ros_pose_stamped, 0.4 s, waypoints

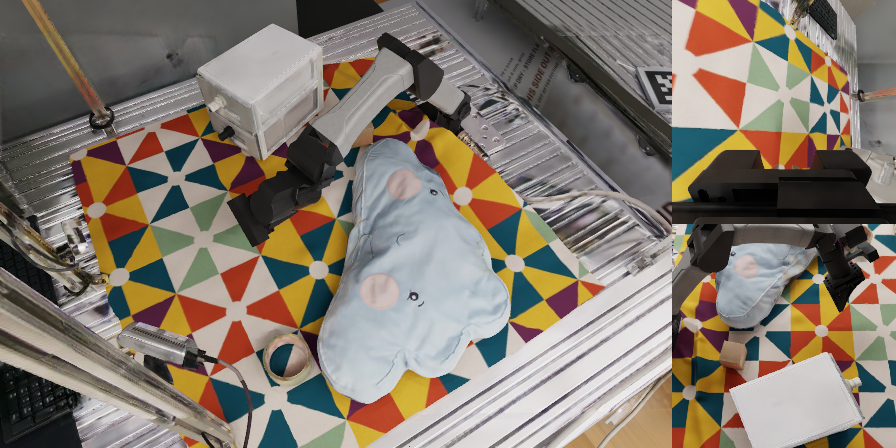R 510 37 85, 48 -46 -74, 8 -82 56, 20. Camera 628 540 869, -25 -44 -87, -87 49 1
pose: {position: {x: 0.5102, y: 0.0366, z: 0.0846}, orientation: {x: 0.927, y: 0.111, z: 0.228, w: 0.275}}
gripper: {position: 0.0196}

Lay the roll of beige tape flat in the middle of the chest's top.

pose: {position: {x: 0.5407, y: 0.1209, z: 0.0953}, orientation: {x: 0.920, y: 0.140, z: 0.342, w: 0.134}}
gripper: {position: 0.0250}
